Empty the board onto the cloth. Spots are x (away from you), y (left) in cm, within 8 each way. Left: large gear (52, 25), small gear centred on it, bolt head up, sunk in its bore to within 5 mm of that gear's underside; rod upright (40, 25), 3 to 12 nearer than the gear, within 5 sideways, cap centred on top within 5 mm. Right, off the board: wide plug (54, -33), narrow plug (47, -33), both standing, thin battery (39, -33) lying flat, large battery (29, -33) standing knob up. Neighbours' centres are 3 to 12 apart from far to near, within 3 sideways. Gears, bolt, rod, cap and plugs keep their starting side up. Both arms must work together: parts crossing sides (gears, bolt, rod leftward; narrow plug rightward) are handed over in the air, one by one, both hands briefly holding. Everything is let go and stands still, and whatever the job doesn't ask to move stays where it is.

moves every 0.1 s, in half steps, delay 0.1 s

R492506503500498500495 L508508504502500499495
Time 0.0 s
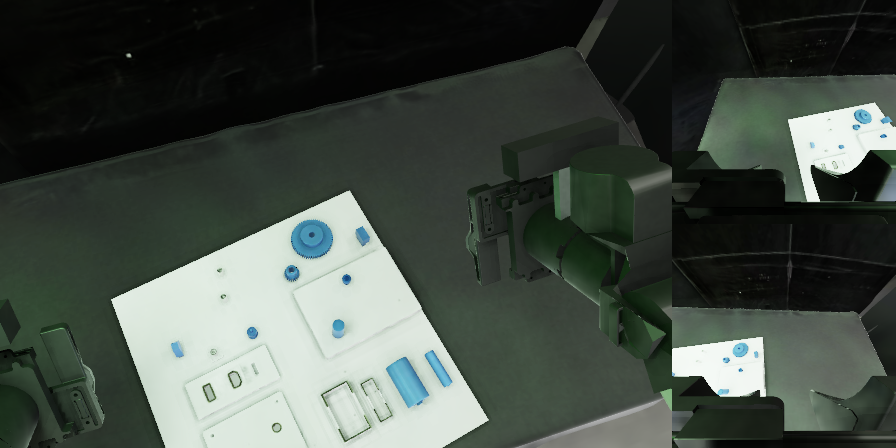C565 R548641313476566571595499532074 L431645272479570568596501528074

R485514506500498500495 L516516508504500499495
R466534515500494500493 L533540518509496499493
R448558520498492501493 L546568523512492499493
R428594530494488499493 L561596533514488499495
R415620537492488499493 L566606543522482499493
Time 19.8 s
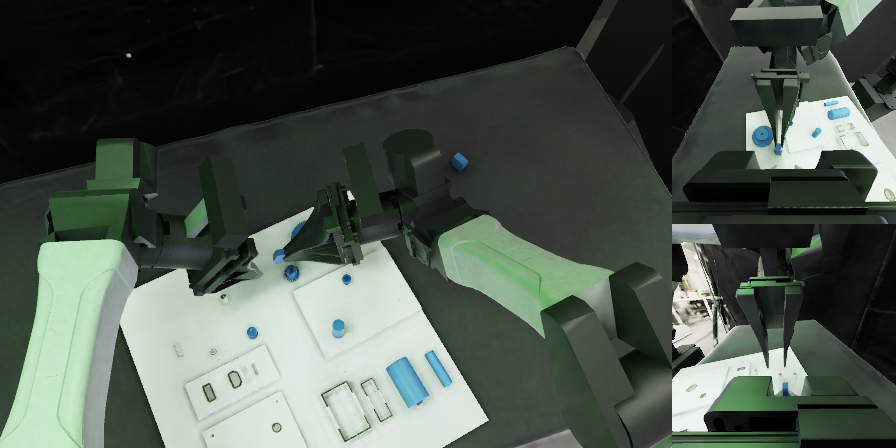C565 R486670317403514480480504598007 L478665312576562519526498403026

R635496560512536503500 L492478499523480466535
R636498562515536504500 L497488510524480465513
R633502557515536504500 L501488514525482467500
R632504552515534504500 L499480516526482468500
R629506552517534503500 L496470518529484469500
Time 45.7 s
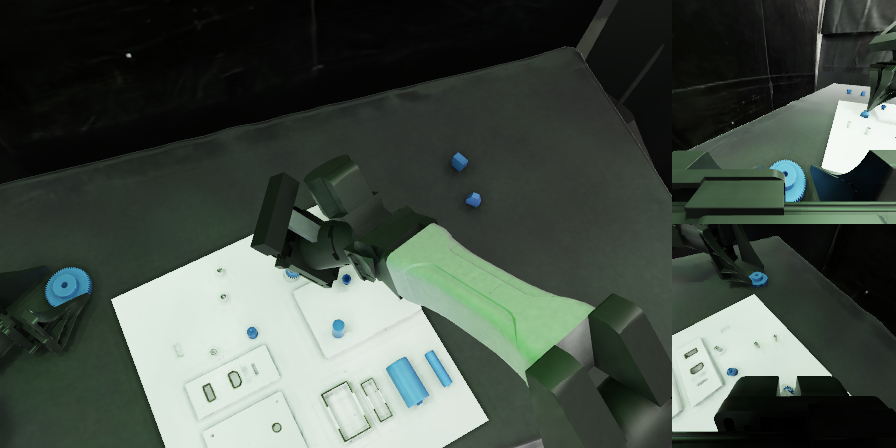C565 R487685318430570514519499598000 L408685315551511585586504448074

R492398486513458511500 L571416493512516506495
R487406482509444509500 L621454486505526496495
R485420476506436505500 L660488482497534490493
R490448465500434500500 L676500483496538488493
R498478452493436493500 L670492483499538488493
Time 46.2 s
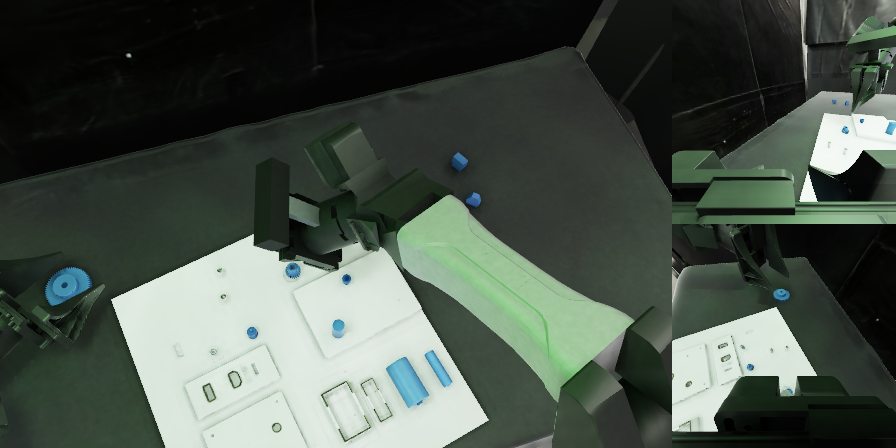C565 R486671317427568499493494600000 L424672313559508580580507440062

R502488444490440490500 L657480482504536492493
R504484450493450493500 L653476483505534494493
R502476459496458498500 L655478482505534494493
R499474468498468501500 L649482483504532492496
R494476475500476503500 L639488483504530492493
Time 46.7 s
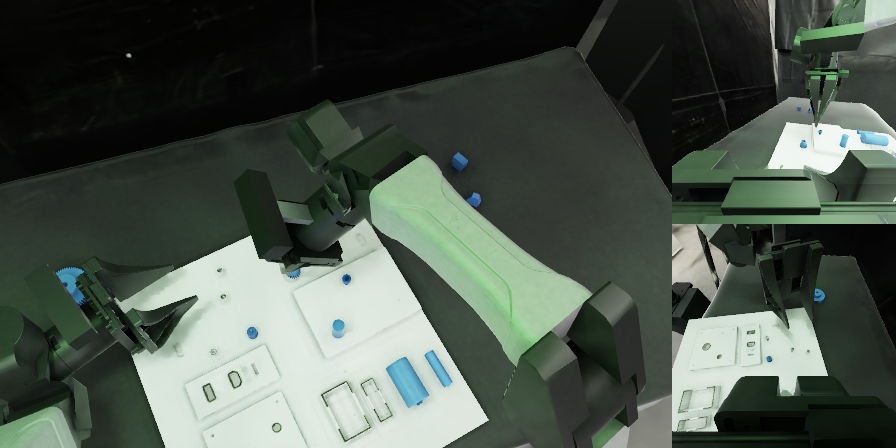C565 R487670311436572474464501593000 L457672309577505564564499423045

R493480483501484504500 L609490487504522495500
R490480490502490506500 L585492490504516495496
R485480496503494508500 L556496496502510496495
R481478501504496509500 L539498499503506498500
R481478504504498509500 L521502502
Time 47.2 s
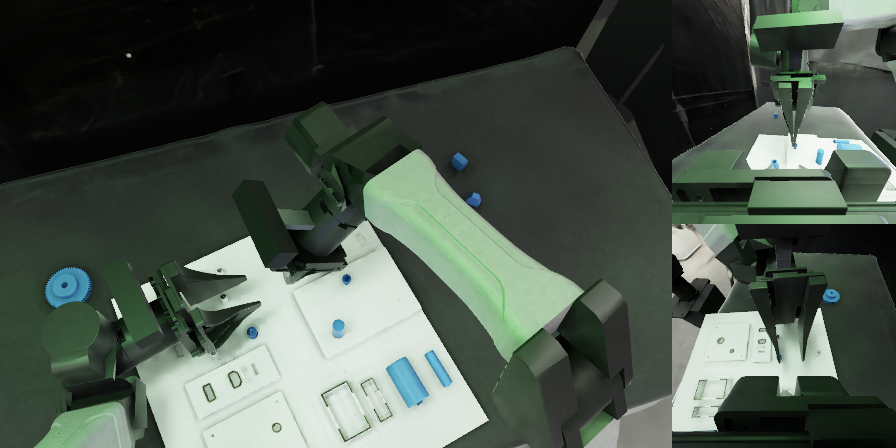C565 R488670308439573468457504590000 L477671306586502551551497414040

R484480505504498509500 L514504502
R488488504503500508500 L510506500
R494492505 L510508500
R496494505 L510508500
R498496504 L510508500
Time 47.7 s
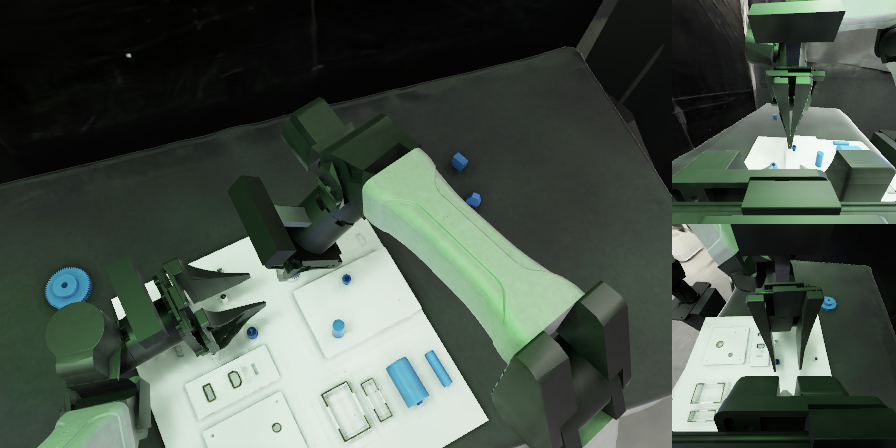C565 R486668308437571468456501590000 L477670306586501551551497414041

L507508500
L504508499
R503498498 L500510500
R503498498 L500510500
R505498496 L500508500
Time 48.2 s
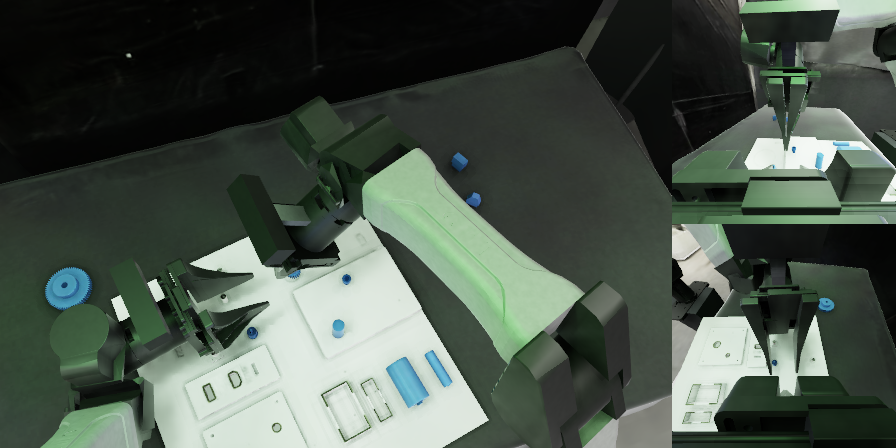C565 R485668309436570469455499590000 L479670306586501551551499414041

R503494498 L500504500
R503494498
R502492499
R502492499
R509500509502502499534
R514508519503502500534
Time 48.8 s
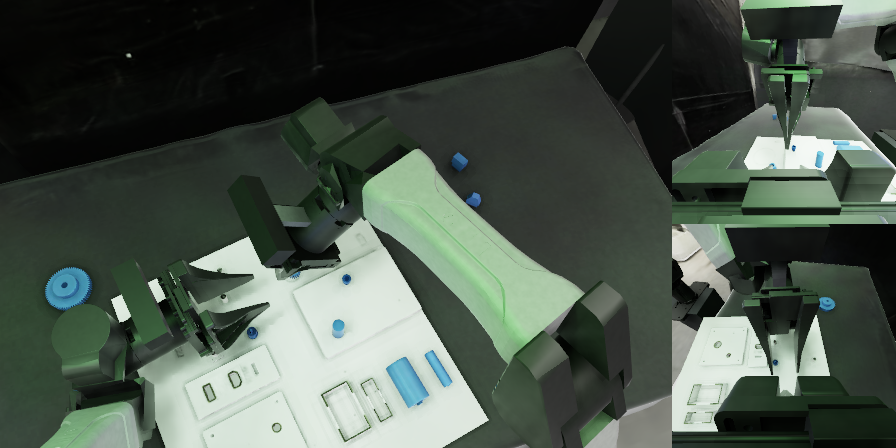C565 R486668309436570468456500590000 L479671306586501551551498414041

R529526543506506501523
R541542567507508503500
R545548576510508503500
R538550576511506505500
R523552555507502503500
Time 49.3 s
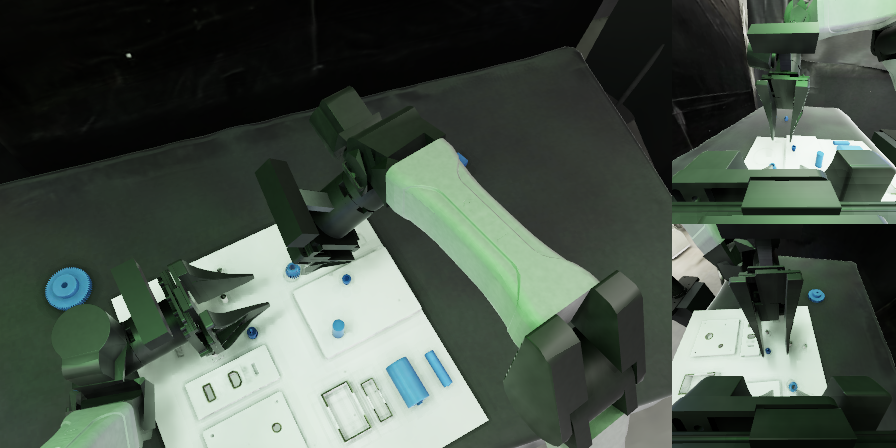C565 R491670315434570473460498592034 L479671306586501551551498414041

R514554539
R504550522
R499544513
R497534510
R497530510
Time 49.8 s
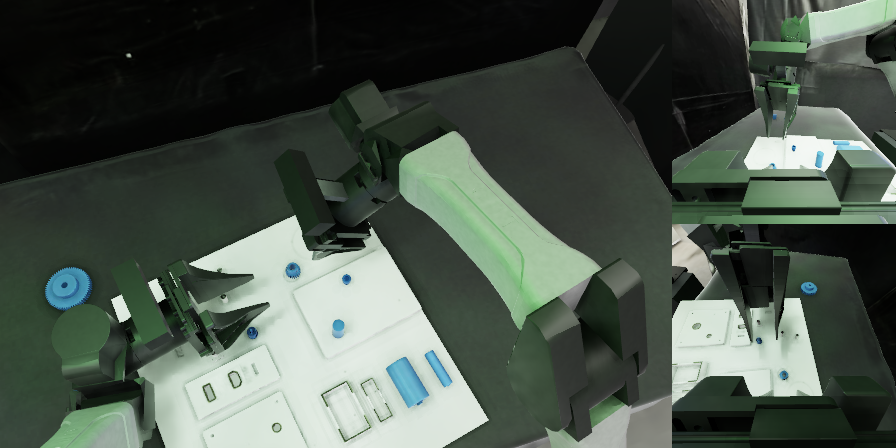C565 R495673322432570477462494592034 L479671306586501551551498414041

R497530510
R497530510
R499526508
R499514508
R500500507
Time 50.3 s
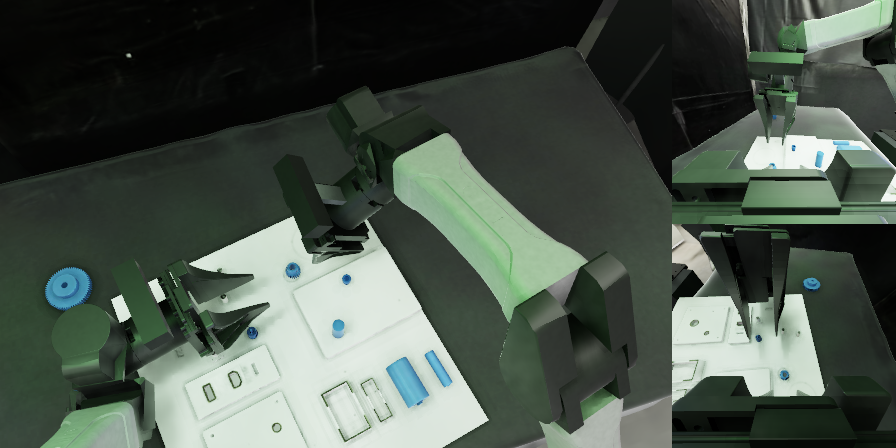C565 R494677322433570475461496592034 L479671306586501551551498414041

R499492506
R500494503
R500496500
R500496500
R500496500
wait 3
R494506495
R485514489499496498500
R475528483496494498500
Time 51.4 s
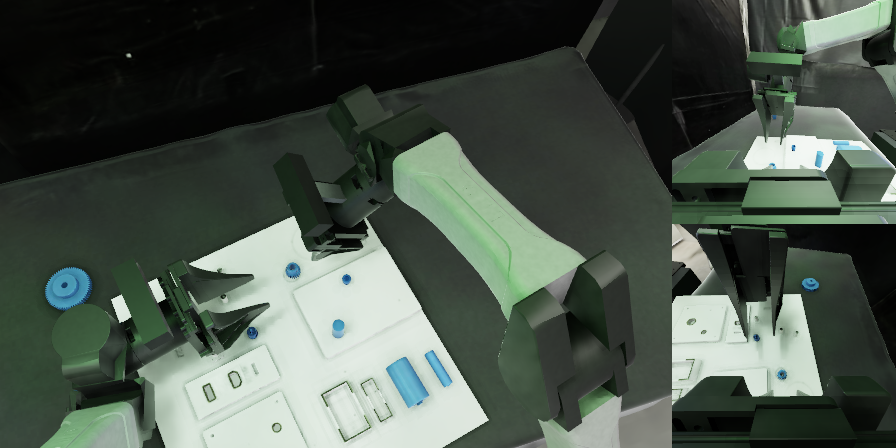C565 R494677323433570476461494592034 L479671306586501551551498414041

R470542480495492496500
R466550477492492496500
R468550479491492494500
R475540486494494495500
R482530489495496496500
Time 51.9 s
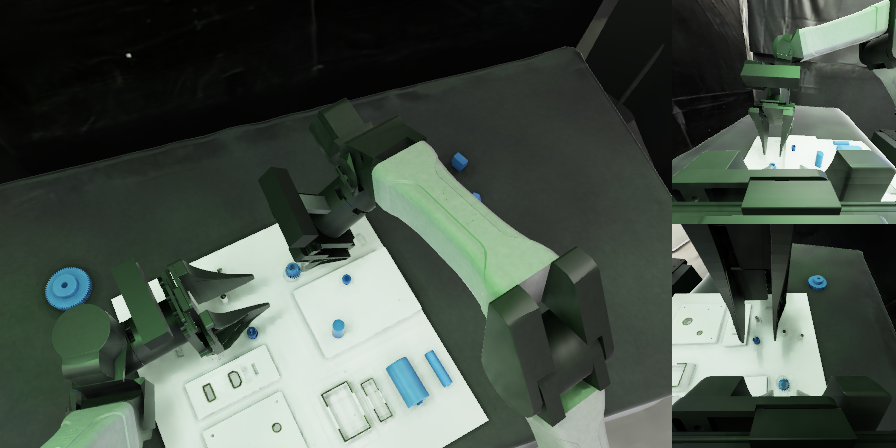C565 R490683321435570472457497590034 L479671306586501551551498414041

R488524487495496496500
R491524487495498496500
R492522489495498496500
R493520487495498496500
R493518487
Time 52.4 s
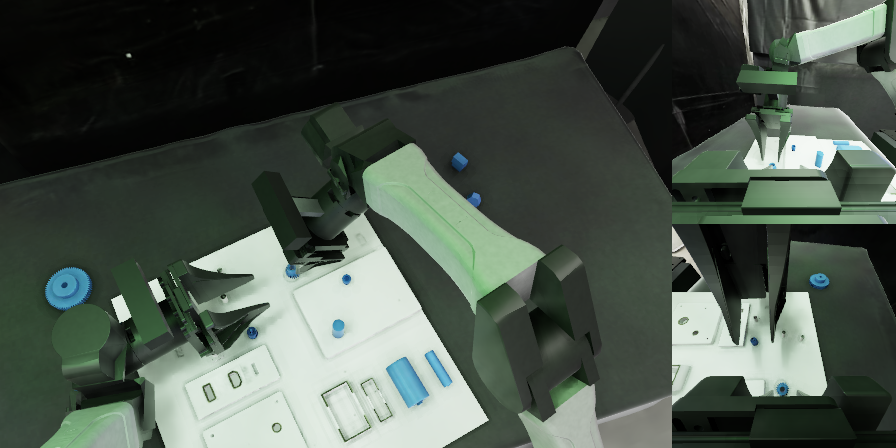C565 R488685321435570471456498590034 L479671306586501551551498414041

R493516487
R493514487
R495512489
R498510494
R502504499
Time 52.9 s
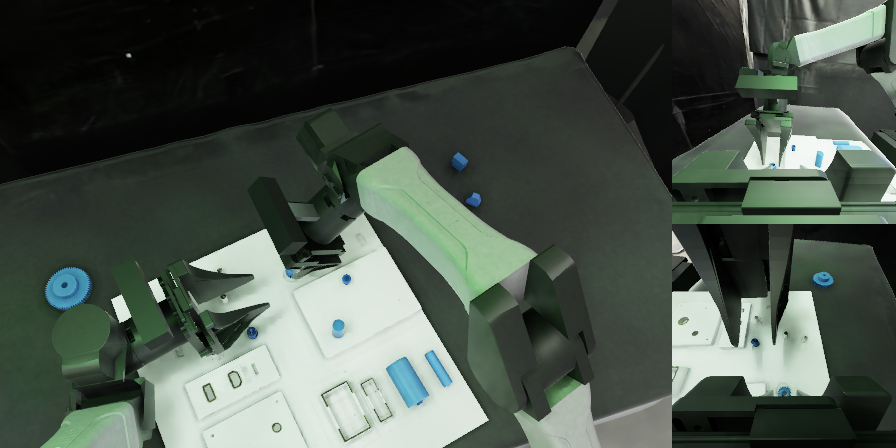C565 R487687319436571469455499589034 L479671306586501551551498414041

hold
hold
hold
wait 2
R503500500500500500495
R503500500500500500495
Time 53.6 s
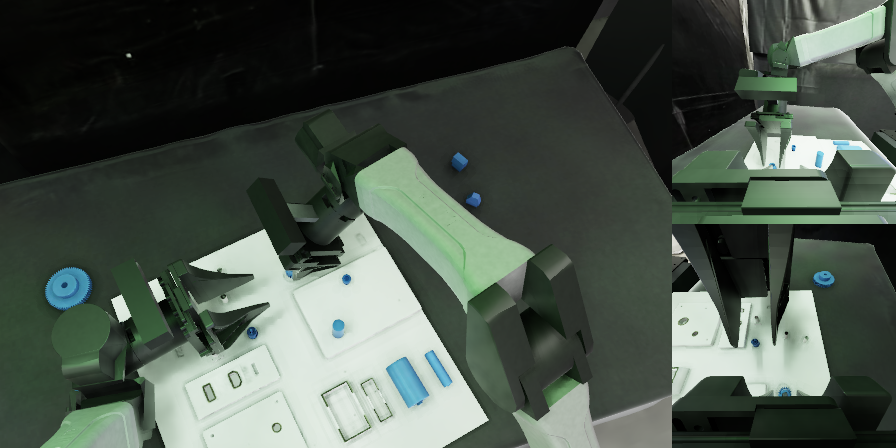C565 R487687319437571469455500589034 L479671306586501551551498414041

R502500499500500500493
R500500500500500500493
R500500500500500500493
R500500500500500500493
R500500500500500500493
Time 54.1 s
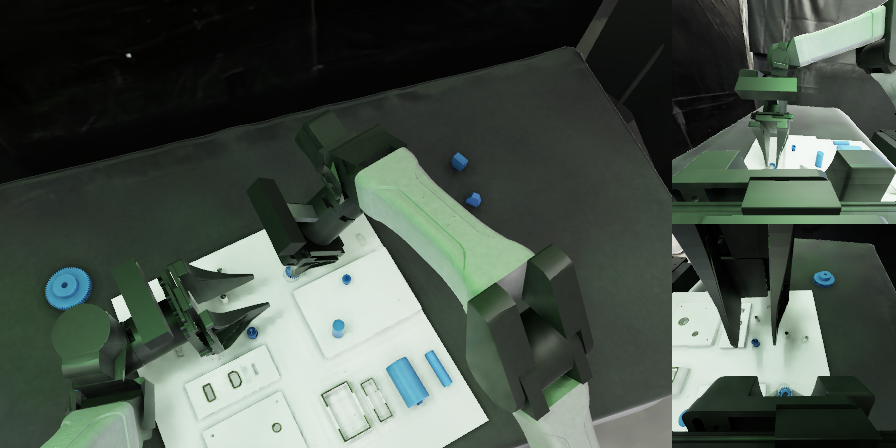C565 R487687319437571469455500589017 L479671306586501551551498414041

R500500500500500500495
R500500500500500500495
R500500500500500500495
R500500500500500500507
hold
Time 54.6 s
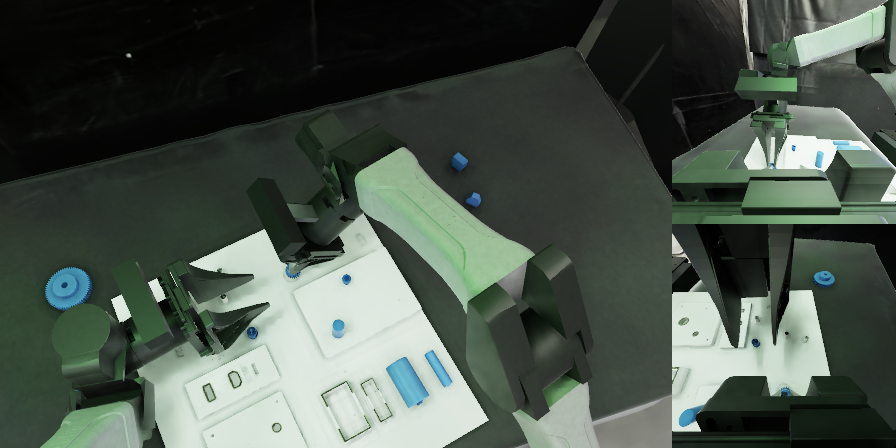C565 R487687319437571468455500589012 L479671306586501551551498414041

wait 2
R500488500503500500500
R500476500504500502500
R500450497509500506500
R500424497514500509500
R498402480513500508500
R493388466509500506500
R491400450501500502500
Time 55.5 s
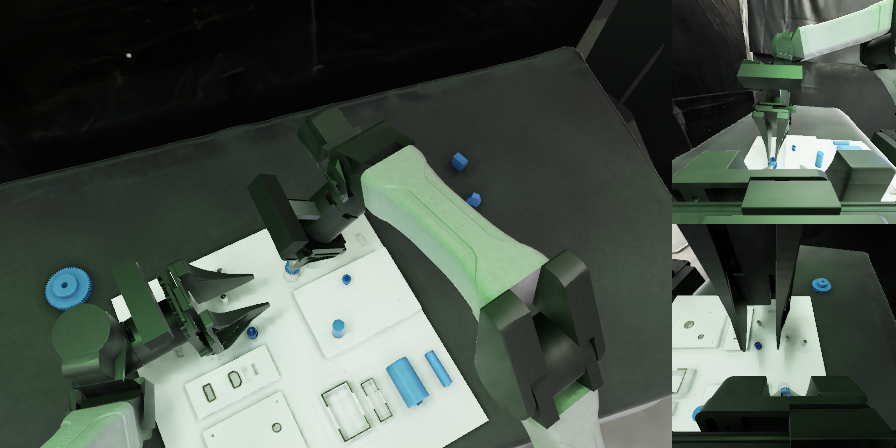C565 R487681319435570471456496590012 L479671306586501551551498414041

R490422435494500495500
R493442443494500495500
R498452457494502495500
R502458476
R505462489
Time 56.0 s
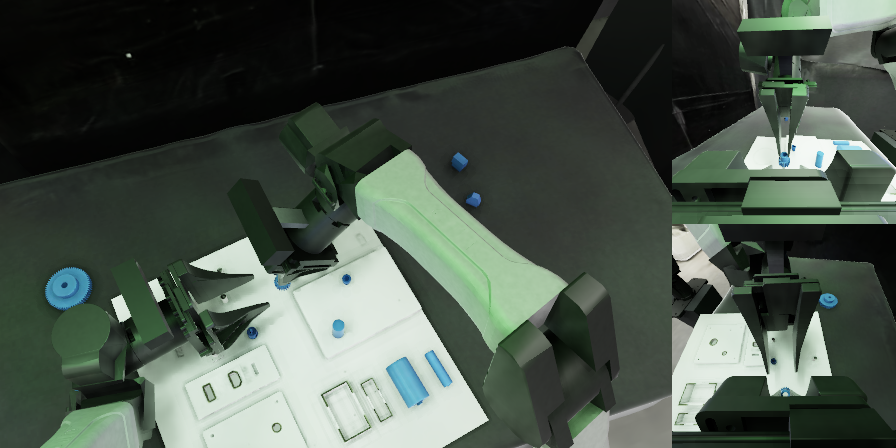C565 R485672309437570467455502589012 L479671306586501551551498414041

R502462496507502503500
R500462497508500504500
R499462498510500503500
R499468498510500503500
R500482500
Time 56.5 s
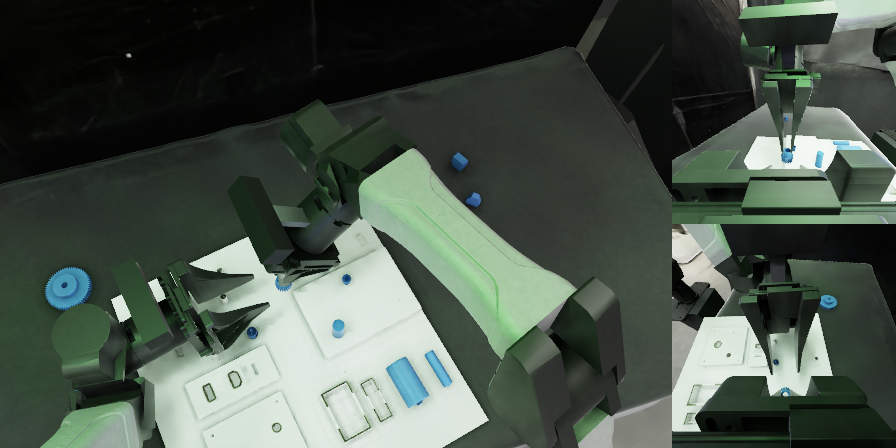C565 R485670309437570467456502590012 L479671306586501551551498414041

R500496500
R501508502
R501512502
R500510500
R500510500
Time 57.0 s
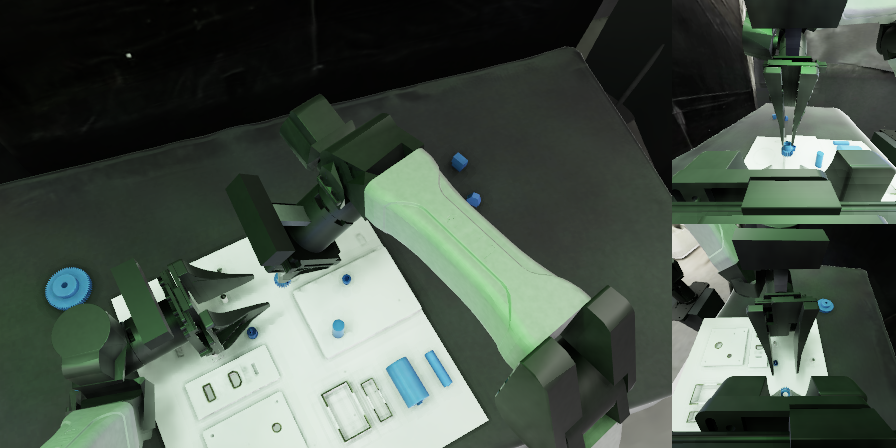C565 R486666308436571470456499590012 L479671306586501551551498414041

R500510500
R500510500
R500510500
R500508500
R500506500
R500504500
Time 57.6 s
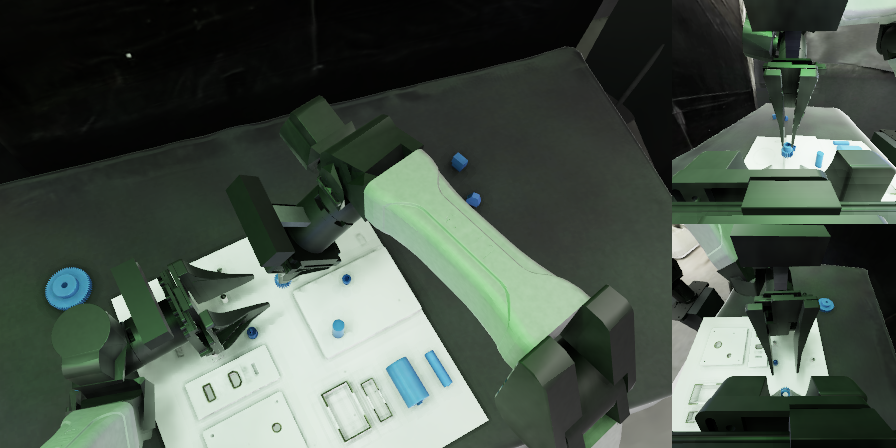C565 R486667308436571470456499590012 L479671306586501551551498414041

R500504500
R500504500 L511500505500504500500
R500504500 L520500510500506500500
R500504500 L529500513503508500500
R500504500 L532508514500508500500
R500504500 L528518512497506500500
R500504500 L523518511497506500500
L514516509
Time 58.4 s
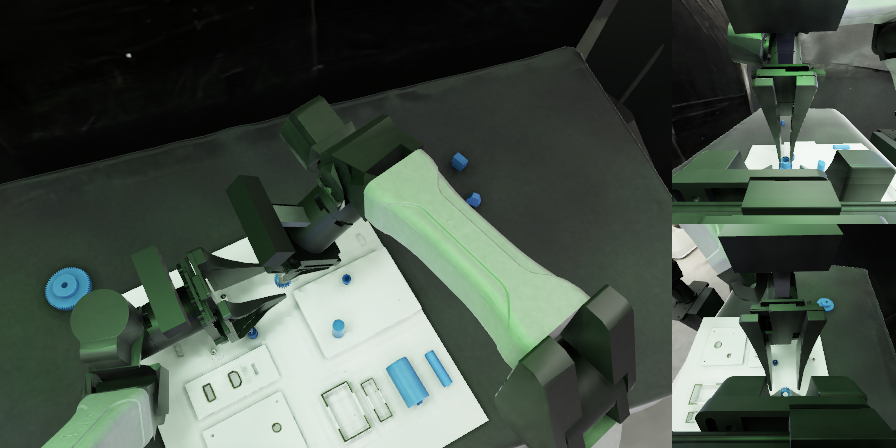C565 R486667308436571470456499590012 L485669309589500546546501411041

L507514507
L504514505
L501516502
L500516503
L498518501
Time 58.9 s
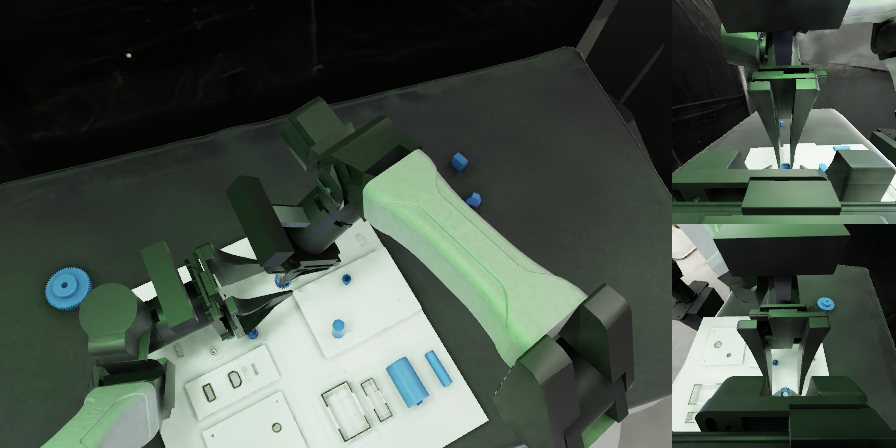C565 R486667308437571469456499590012 L486669310589499545545502411041

L498518501
L498514501
L498508501
hold
hold
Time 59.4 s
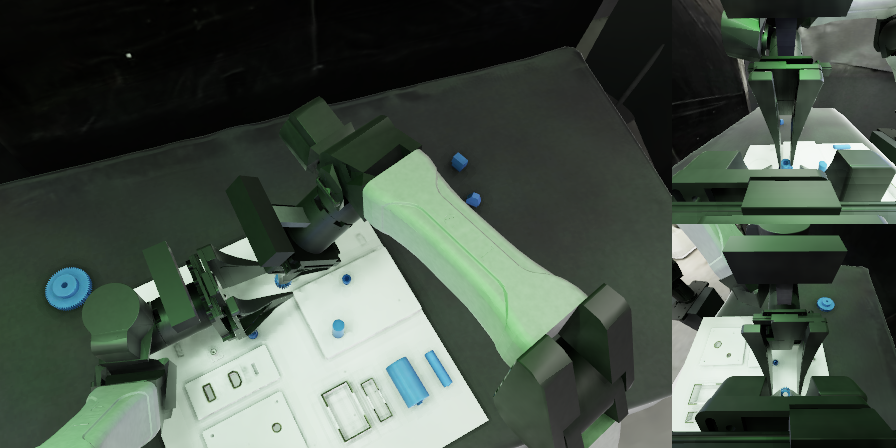C565 R486667308437571469456499590012 L486671310589500545545500411041

hold
hold
hold
L497504500
L496504501
L496504501
L496500501
L497498500
L497496500
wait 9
L498498501500500500495
L498498501500500500495
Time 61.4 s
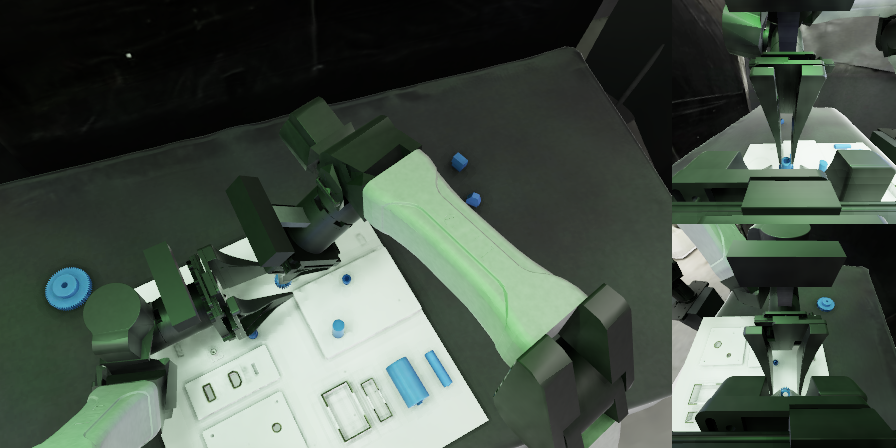C565 R486667308437571469456499590012 L486672310589500545545500411039

L498498501500500500493
L500500500500500500493
L500500500500500500493
L500500500500500500493
L500500500500500500493
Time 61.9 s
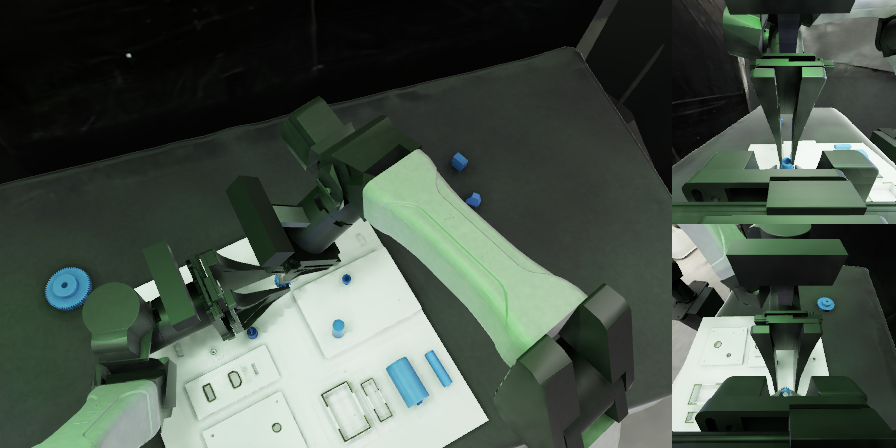C565 R485667309437571469456499590012 L486671310589500545545500411024

L500500500500498500493
L500500500500500500493
L500500500500500500495
L500500500500500500495
L500500500500500500507
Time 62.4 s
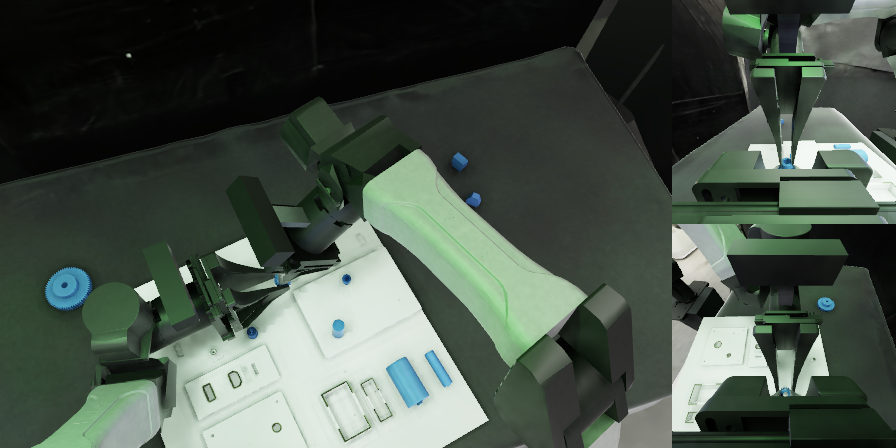C565 R486667308437571469456499590012 L486671310589500545545500411019

hold
hold
hold
R500500500500500500515
R500500500500500500515
R500500500500500500510
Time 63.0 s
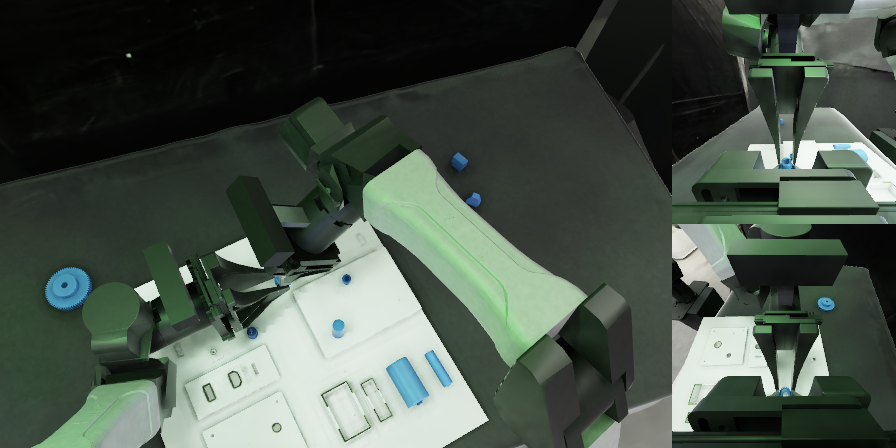C565 R486667308437571469456499590023 L486671310589500545545500411019

hold
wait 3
R504490502 L489500495497496500500
R509482506502502503500 L477500489497494500500
R524466512506508505500 L445502483496486501500
R535454514511514509500 L420502474494480499500
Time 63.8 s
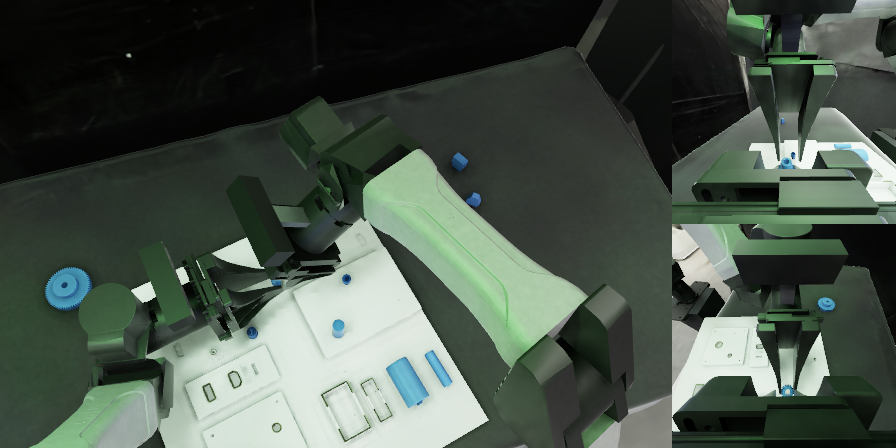C565 R486667308437571469456500590027 L484672310589501546546499411019

R556464519511526509505 L388496482500474500500
R566472523513536511505 L368492495504472502500
R572492532514546512500 L358492502508472504500
R574510540514552509500 L358492502510474503500
R573522546516554508500 L360498505509476506500
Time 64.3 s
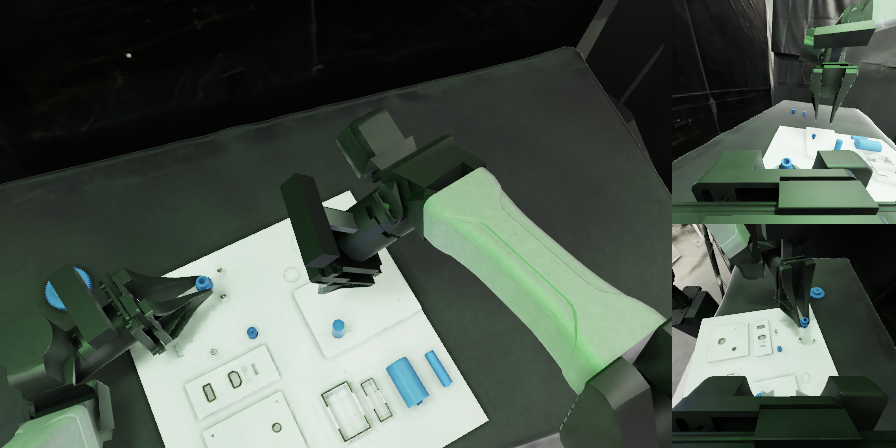C565 R499668308431570480473501596032 L457674309576502565565496424019

R570522553519554509500 L361504509510476507500
R556512550520546508500 L364520510509476506500
R545502549522540506500 L364532507505476504500
R527490544522530506500 L380534505505478504500
R521486536519524506500 L396526506505482504500
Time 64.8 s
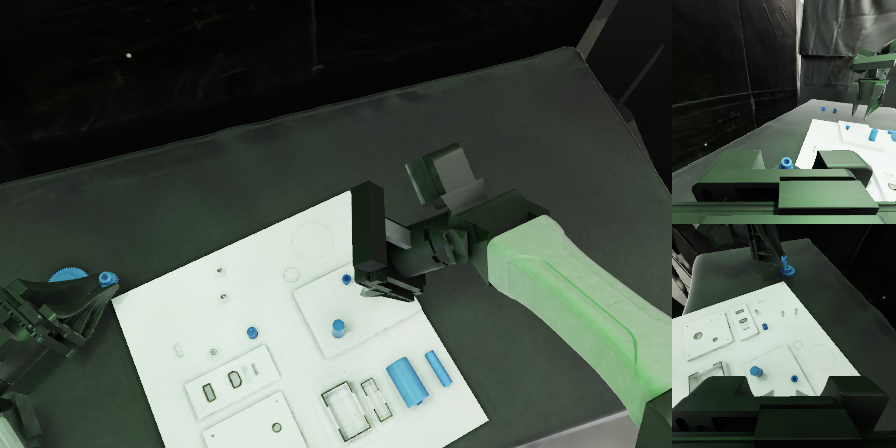C565 R512677310428569499499501600032 L429675311562501579579500438019

R512482531515516504500 L421516508506488505500
R509480526514510502500 L438516510504490505500
R507480520513508501500 L458522511502494503500
R508482514511506502500 L471528511
R508482511510506500500 L481534509
